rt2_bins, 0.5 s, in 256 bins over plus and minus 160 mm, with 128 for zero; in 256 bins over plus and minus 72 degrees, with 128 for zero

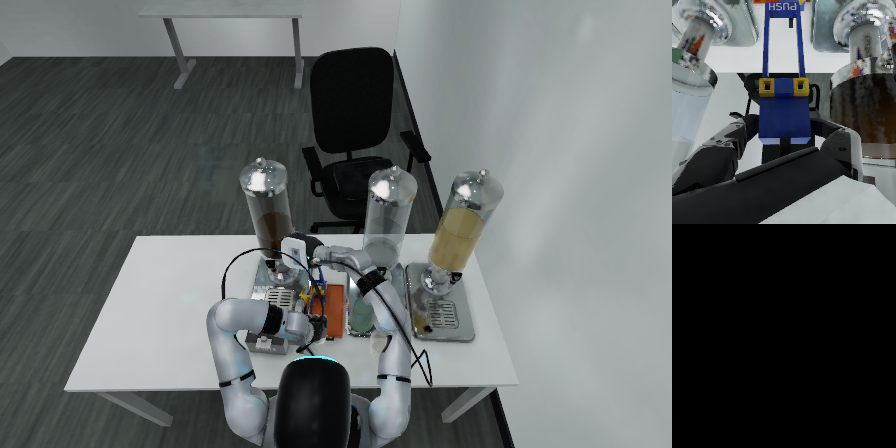R 453 64 292, 67 -17 -72, 12 98 -13, 45, tips 12 102 171, 8 169 178, -1 112 104, -22 117 102, -41 127 102. L 328 76 214, 95 29 -13, -9 -13 -99, 11, tips 13 118 160, 20 152 173, 17 112 102, 38 117 97, 57 126 94. Camera -128 -36 1108, 65 2 -76, 4 -100 0

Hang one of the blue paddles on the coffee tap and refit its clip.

0 97 198 121 134 119 140 255 128 128 128 128 128 128 128 128 128 128 128 128 128 128 128 129 153 120 128 114 133 255 128 128 128 128 128 128 128 128 128 128 128 128 128 128 128
